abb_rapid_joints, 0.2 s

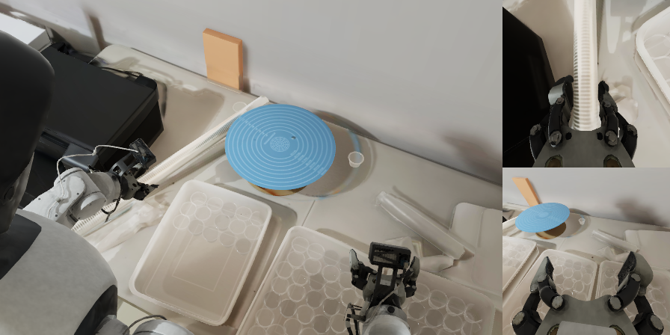R joints -102 -59 126 -101 -47 -37 26, 439 -471 218, 94 24 -24, 24 -97 0, 120. L joints 84 -86 -74 -100 98 -8 -47, 479 151 61, 73 -13 -67, -37 -90 -23, 40. Camera -66 -405 1108, 54 25 -81, 41 -91 0
T_ROB_R: MoveAbsJ [-101.5,-58.9,126.4,-100.8,-47.0,-37.4,26.0], vmax, fine, tool0;
T_ROB_R: g_MoveTo 120.2;
T_ROB_L: MoveAbsJ [84.5,-85.8,-74.4,-99.6,98.3,-8.0,-46.5], vmax, fine, tool0;
T_ROB_L: g_MoveTo 40.1;

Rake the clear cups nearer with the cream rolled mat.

T_ROB_L: MoveAbsJ [81.6,-89.6,-78.2,-106.4,91.8,-8.8,-60.2], vmax, fine, tool0;
T_ROB_L: g_MoveTo 0.0;
